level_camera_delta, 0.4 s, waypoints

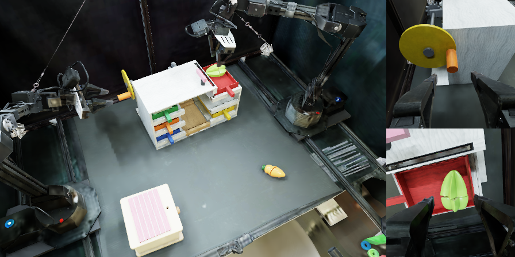R 82 649 795, -22 97 -8, -25 2 97, 53. L -297 692 647, 83 34 44, 47 1 -88, 48. Camera 889, 0 80 59, 100 0 0

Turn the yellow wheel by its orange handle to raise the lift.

R536483439502456504499 L544519527499499500499
